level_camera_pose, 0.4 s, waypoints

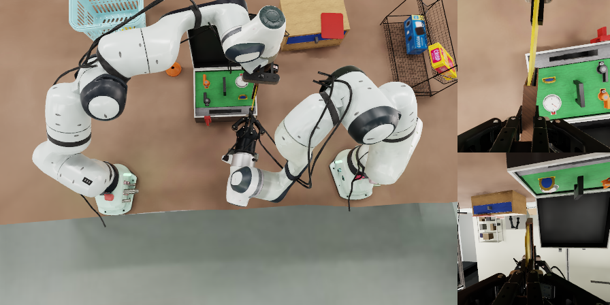R 76 983 356, 17 3 98, -98 -4 17, 4. L 104 968 495, -1 100 4, -99 -1 10, 18. Camera 1217, -1 98 20, 100 1 0
R519746339517503598402496517004 L526742374499600504401499510018

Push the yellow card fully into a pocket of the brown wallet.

R521747341509501600401495509000 L526742377500600508400500510000
